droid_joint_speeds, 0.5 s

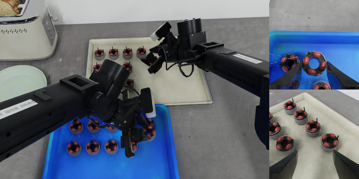R joints 13 143 113 -9 -28 -21, 605 -67 57, 54 63 -56, 75 -66 -1, 50. L joints -36 115 84 -35 29 49, 325 -30 72, -2 -60 -80, -100 0 2, 34. Camera 74 14 604, 58 -4 -81, -7 -100 0

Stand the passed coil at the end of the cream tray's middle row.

[-0.01, -0.21, -0.33, -0.07, -0.31, -0.32, 0.43, 0.19, 0.25, 0.44, -0.30, 0.08, 0.23, 0.77]
